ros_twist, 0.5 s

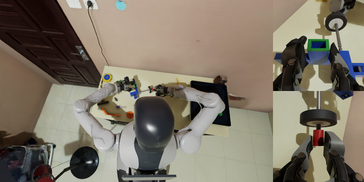R 457 -107 93, 28 81 -51, 69 20 70, 20. L 476 75 131, 24 -94 -24, -97 -25 1, 39. Camera 26 56 1227, 34 1 -94, -1 -100 -1

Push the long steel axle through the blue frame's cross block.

right_twist: {linear: {x: 0.000, y: 0.000, z: -0.001}, angular: {x: 0.00, y: 0.00, z: 0.00}}
right_gripper: {position: 0.000}
left_twist: {linear: {x: 0.006, y: -0.024, z: 0.000}, angular: {x: 0.00, y: 0.00, z: 0.00}}
left_gripper: {position: 0.000}
